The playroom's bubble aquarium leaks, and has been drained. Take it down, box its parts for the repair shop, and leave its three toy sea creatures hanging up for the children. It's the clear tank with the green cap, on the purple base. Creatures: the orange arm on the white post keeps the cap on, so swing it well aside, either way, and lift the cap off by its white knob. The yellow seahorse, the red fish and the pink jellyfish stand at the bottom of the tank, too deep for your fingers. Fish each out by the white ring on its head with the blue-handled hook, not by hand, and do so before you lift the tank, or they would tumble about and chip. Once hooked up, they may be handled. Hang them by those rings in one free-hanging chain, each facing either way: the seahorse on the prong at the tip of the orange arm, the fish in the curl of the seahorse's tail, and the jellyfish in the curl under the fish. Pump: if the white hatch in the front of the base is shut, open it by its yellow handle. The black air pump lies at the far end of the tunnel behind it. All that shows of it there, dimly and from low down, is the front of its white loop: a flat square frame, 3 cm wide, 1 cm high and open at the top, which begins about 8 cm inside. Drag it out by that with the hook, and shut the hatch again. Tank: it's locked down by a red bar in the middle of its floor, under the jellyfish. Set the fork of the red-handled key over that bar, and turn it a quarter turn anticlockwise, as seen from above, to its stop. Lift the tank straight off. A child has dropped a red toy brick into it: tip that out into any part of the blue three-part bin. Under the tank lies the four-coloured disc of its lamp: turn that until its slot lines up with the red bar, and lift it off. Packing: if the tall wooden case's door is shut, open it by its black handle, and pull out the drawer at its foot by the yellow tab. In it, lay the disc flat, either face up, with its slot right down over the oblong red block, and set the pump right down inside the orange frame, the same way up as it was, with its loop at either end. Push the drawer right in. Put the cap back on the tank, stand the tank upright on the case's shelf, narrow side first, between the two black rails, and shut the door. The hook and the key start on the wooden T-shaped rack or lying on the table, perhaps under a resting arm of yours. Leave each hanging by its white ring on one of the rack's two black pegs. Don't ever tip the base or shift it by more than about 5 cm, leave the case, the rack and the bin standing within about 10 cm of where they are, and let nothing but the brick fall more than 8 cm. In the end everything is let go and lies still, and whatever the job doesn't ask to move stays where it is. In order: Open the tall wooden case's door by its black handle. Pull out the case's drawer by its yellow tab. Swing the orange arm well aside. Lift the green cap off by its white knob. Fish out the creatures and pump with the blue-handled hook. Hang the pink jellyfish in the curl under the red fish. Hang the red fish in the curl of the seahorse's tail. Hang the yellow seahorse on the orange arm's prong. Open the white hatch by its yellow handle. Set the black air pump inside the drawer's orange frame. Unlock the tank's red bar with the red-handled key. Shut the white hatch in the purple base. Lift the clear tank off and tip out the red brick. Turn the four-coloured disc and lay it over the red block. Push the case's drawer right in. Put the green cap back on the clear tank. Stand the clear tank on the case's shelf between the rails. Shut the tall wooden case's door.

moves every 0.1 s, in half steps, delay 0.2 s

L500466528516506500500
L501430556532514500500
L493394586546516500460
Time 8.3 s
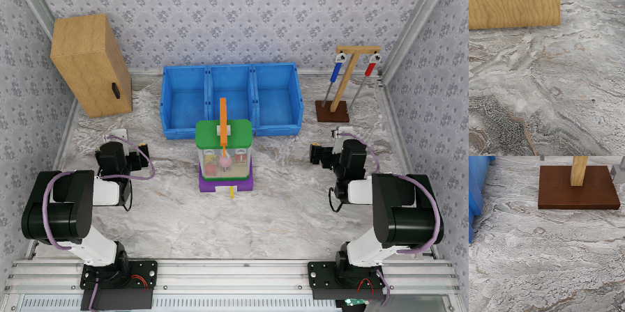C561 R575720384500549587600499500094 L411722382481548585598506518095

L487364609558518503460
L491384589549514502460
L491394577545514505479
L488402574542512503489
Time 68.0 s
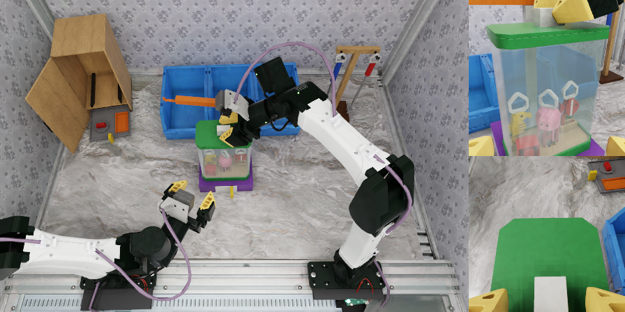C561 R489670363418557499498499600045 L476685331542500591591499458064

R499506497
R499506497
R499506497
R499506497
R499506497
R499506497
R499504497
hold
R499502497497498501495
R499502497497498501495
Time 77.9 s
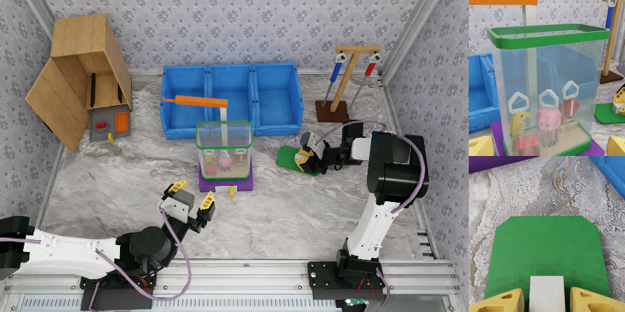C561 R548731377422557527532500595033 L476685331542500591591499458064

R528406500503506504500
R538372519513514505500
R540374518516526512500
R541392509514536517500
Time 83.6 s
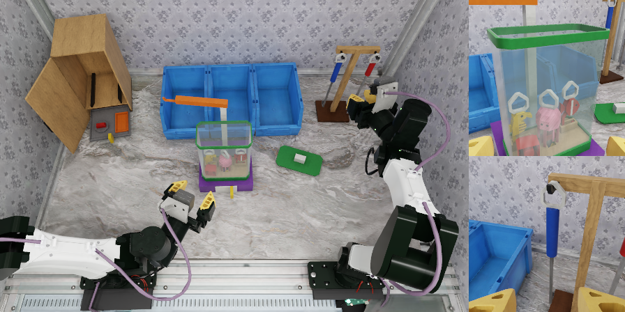C561 R580669394470518594595498531036 L476685331542500591591499458064

R479544578493476496500
R478542580493476496500
R477540579495478497500
R476540571495480497500
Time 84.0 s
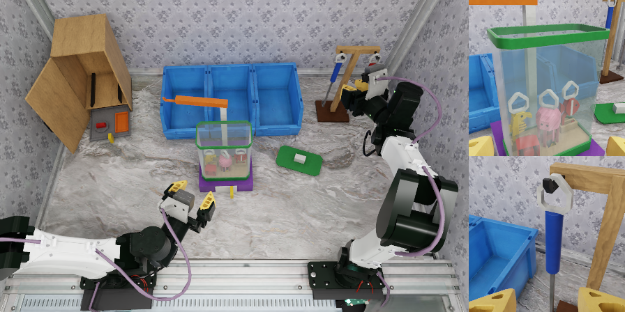C561 R578675407461521590592499540036 L476685331542500591591499458064

R476538555495484497500
R478532547495490497500
R482528540497496498500
R489526533
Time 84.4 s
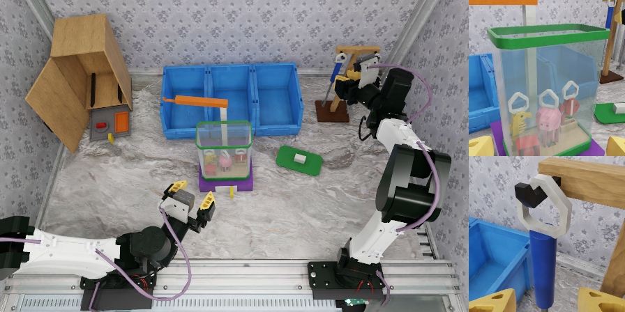C561 R575678419456522587589499546036 L476685331542500591591499458064

R494530531
R498528531
R498526533497502498500
R496526528
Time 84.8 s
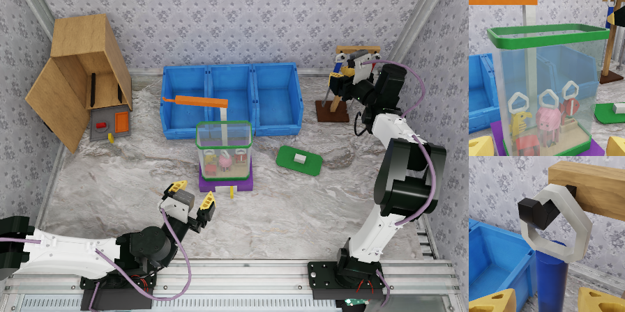C561 R573679422454522586588498547036 L476685331542500591591499458064

R499530518
R502534508492500502500
R505536503489498503500
R504538500489498503500
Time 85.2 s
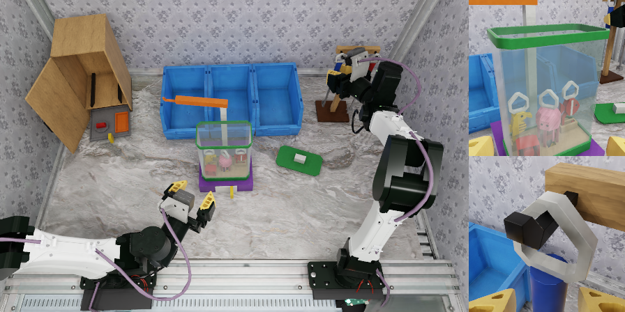C561 R572679424455522587588497547036 L476685331542500591591499458064

R506538501489498503500
R505538503489500503500
R505538503489500503500
R505538503489500503500
R506538501490500501500
R506538501490500501500
R503536502490498501500
R503536502490498501500
R503536502490498501500
R502534501490498501500
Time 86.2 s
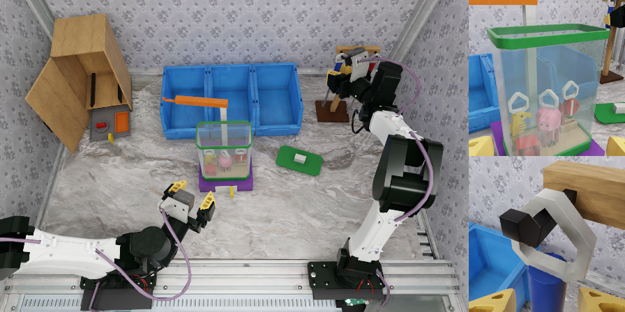C561 R572679425455522587589498546036 L476685331542500591591499458064

R502532501490498501500
R500528500492498502500
R500528500492498502500
R502528501493498501500
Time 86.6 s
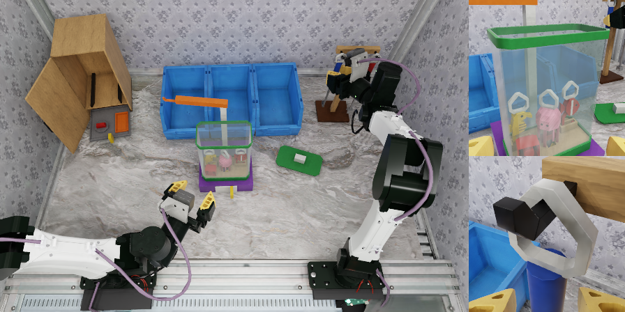C561 R572680425455523586588498547036 L476685331542500591591499458064

R502528501493498501500
R500528500492498502500
R502528501493498501500
R500528500493498501500
R500528500492498502500
R502528501492498502500
R502528501492498502500
R500536500490498501500
R502544501487498502500
R501548503486498501500
R502536501490498501500
R503518499493500501500
R503514499
R503514499
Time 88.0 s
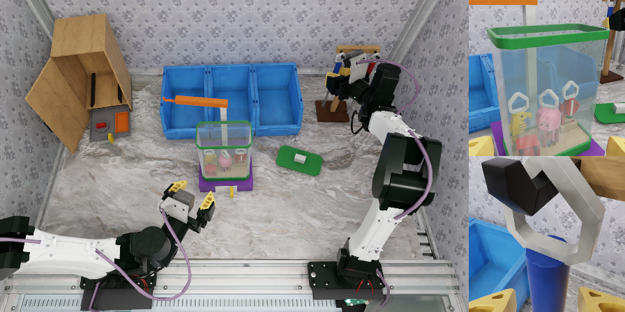C561 R572682425454524586588499547035 L476685331542500591591499458064

R503514499
R503514499
R503514499
R503514499
R503514499
R503512499
R503510499
R502508501
R503504502
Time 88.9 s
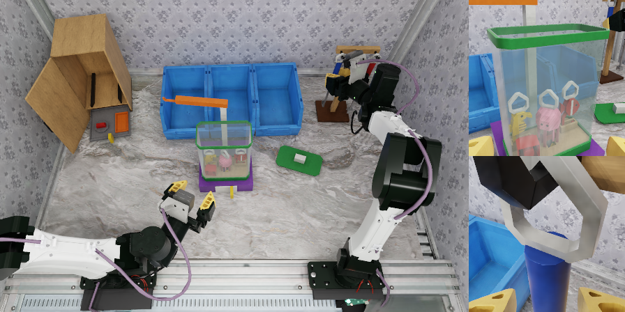C561 R571683424454525585588501547035 L476685331542500591591499458064

hold
hold
R503500504
R503498504
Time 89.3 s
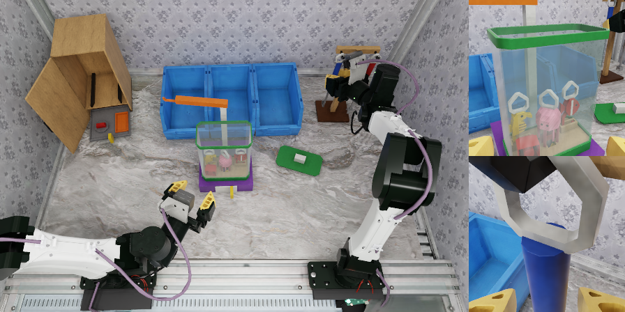C561 R572684424454527585588502547035 L476685331542500591591499458064

R503498504
R503498504
R503498504
R503498502
R503496502
R503496502503500499465
R503496504503500499465
R501496503503500499486
R501496503503500499485
R501496503503500499485
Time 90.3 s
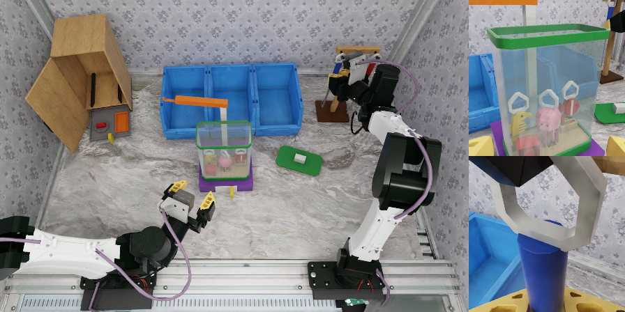C561 R572684424454527585588502547016 L476685331542500591591499458064

R501496503
R501496503
R501496503
R501496503
hold
R501496503
R502496501
R501496503
hold
R502496501
R502496501
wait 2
R500484504507496499490
R499470506510492499490
R500476504508494498490
R500484500505496498490
R500492496
R500492496
R500492496
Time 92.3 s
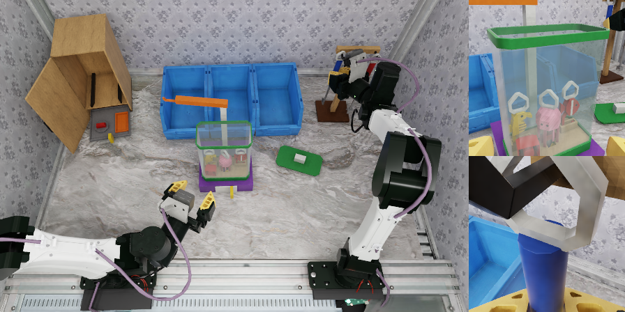C561 R572683426454526585588500547016 L476685331542500591591499458064

R500492496
R500492496
R500492496
R498492495
R498494495
R497494496
R497494496
R497494496
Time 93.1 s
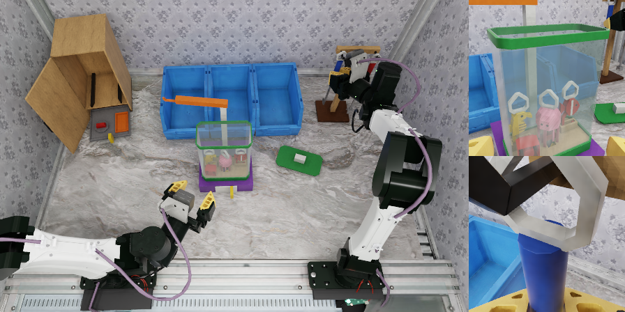C561 R572683425454525585588500548016 L476685331542500591591499458064

R497494496
R497494496
R497494496
R499494497
R499494497
R499494497
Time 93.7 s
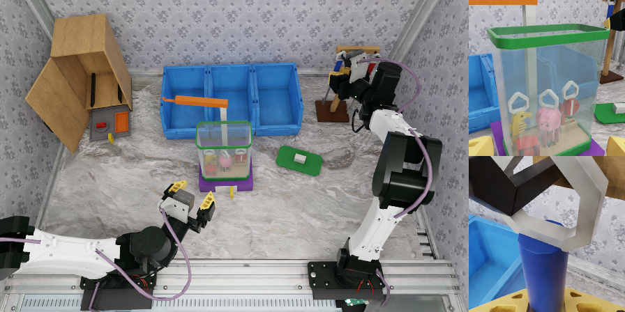C561 R572683425453525585587500548016 L476685331542500591591499458064

R499496497
R499494497
R499496497
R499496497
R499494497
R498490487504490500490
R495486476508478502490
R494482467510470503490
R490482465510468503490
R484486471507474504490
R483488472505476503490
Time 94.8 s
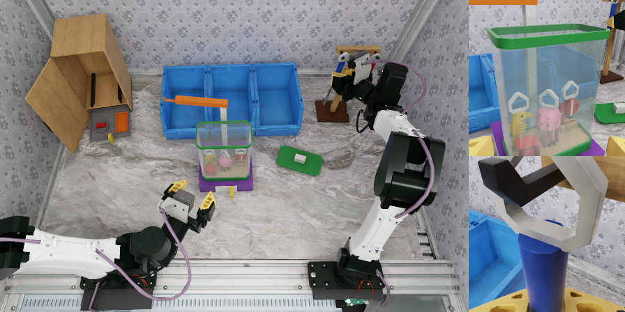C561 R573681423446522581583500556016 L476685331542500591591499458064

R487488474505480503490
R490488474505480503490
R491490475505480503490
R491490479503486502490
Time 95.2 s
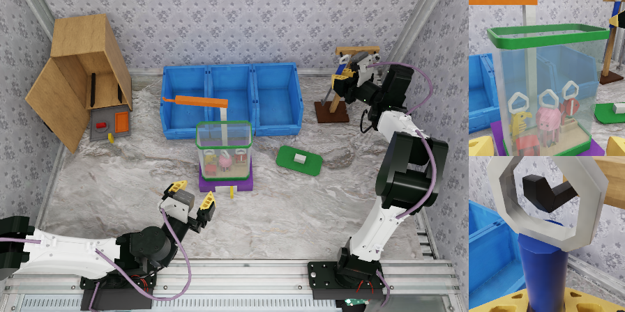C561 R571680420437519575576499564016 L476685331542500591591499458064

R490494490502492501490
R489498496499498502490
R489498499
R490498497
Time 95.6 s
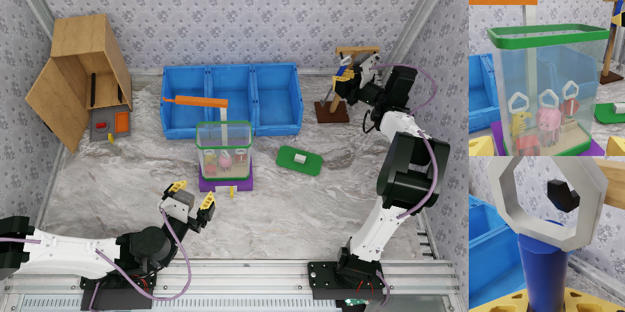C561 R571679418433517572573499569016 L476685331542500591591499458064

R490500497
R490500497
R490500497
R492500498
R492500498
R493500496
R495500497
R495500497
R495500497
R495500497
R495500497
R495500497
R495500497
R495500497
R497498498
R497498498
R497498498
R497498498
R501500473493508501490
R506500448487516502490
R487482438485524503490
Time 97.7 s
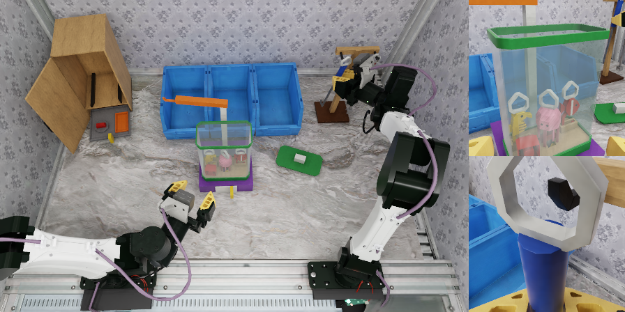C561 R571679417433517572573499568016 L476685331542500591591499458064

R469462446486530501490
R463462461486528501490
R447462459484530500490
R448468454481536501490
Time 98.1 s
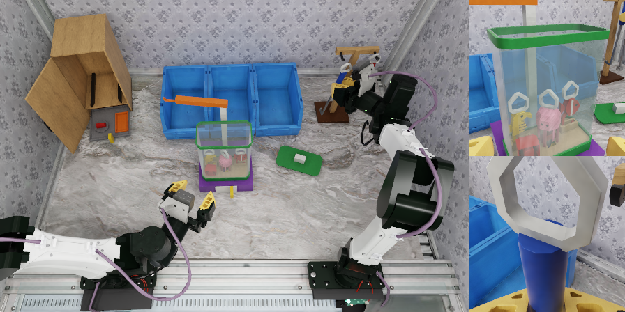C561 R567674407439519577579501562016 L476685331542500591591499458064

R444462448480540498490
R445450446483542497490
R454434451489544496490
R462426453492548498490
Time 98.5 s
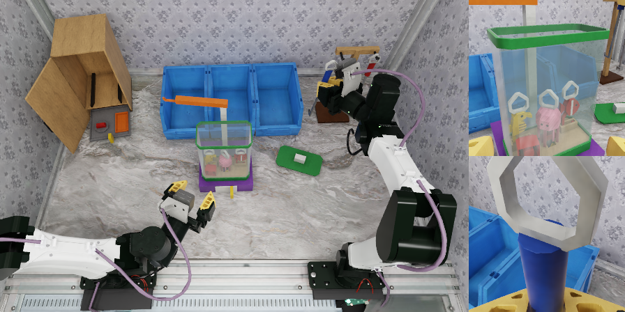C561 R554664398447521582584502554016 L476685331542500591591499458064

R462418453493550496490
R461406451496552495490
R462408449496552495490
R468418450495554497490
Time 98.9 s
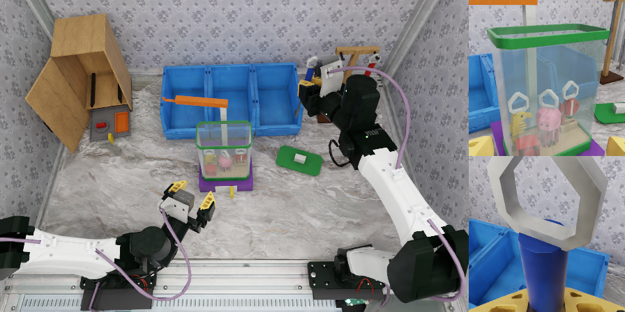C561 R540651388459523588591500542016 L476685331542500591591499458064

R475444459493552496490
R479462468491550495490
R478480478490546494490
R469494482489542491490
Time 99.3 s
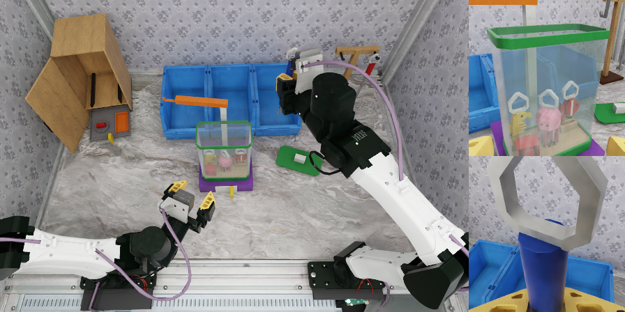C561 R525634377473520594596501528016 L476685331542500591591499458064

R462496478491540492490
R456492476492538493490
R479496484494532494490
R479502484495532493490
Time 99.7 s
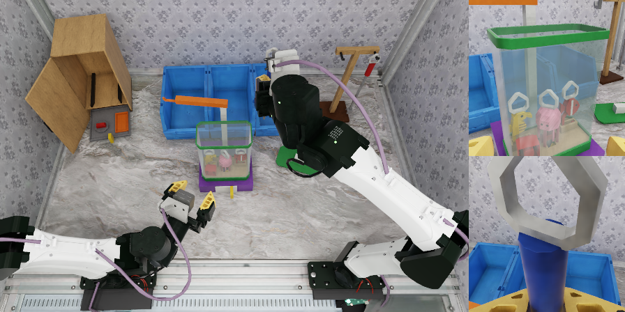C561 R515631373482524595598500518016 L476685331542500591591499458064

R472508480494532490490
R450506474492532489490
R438506476497526494490
R444504482499526497490
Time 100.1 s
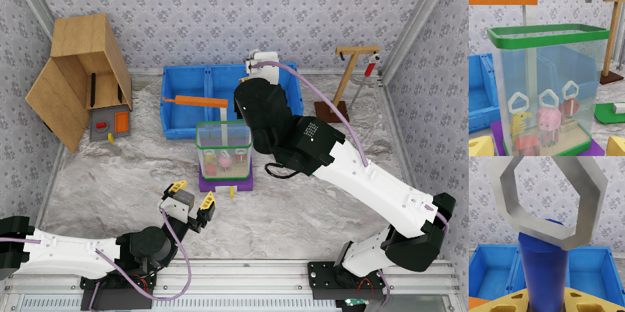C561 R506629369491526596600501509016 L476685331542500591591499458064

R448500487502526501490
R464496491504522500490
R481534494501524494490
R498570495499526486490
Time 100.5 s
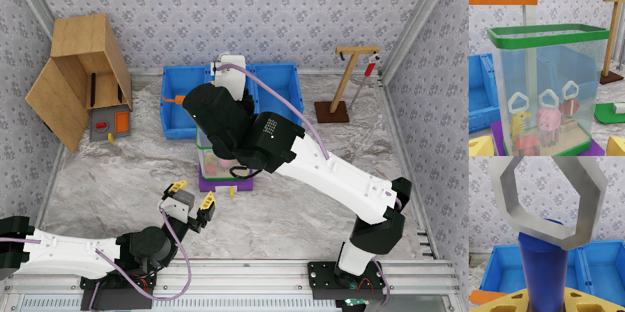C561 R492627365495526596600506504016 L476685331542500591591499458064

R497586496499528481490
R501602494498528478490
R509612489498528478490
R514590492500524479490
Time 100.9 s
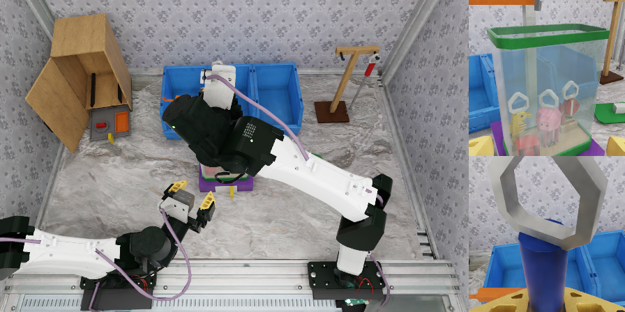C561 R489634364502527596600508496016 L476685331542500591591499458064

R507574488504524484490
R494562485509522489490
R488570484508520486490
R488568489506516485490
